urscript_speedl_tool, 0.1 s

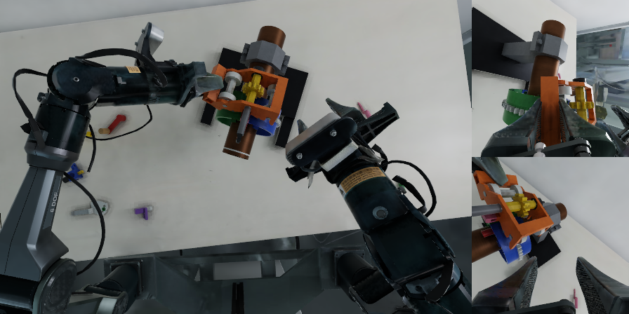R 130 394 75, -18 66 73, 73 -40 55, 50. L -48 447 147, 79 58 21, 59 -81 4, 20. Camera 696, -1 100 2, 100 1 0

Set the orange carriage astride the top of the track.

speedl(in_tool([0.000, 0.000, 0.000, 0.00, 0.00, 0.00]), a=5) # right
rq_move(128) # right
speedl(in_tool([0.000, 0.000, 0.000, 0.00, 0.00, 0.00]), a=5) # left
rq_move(255) # left
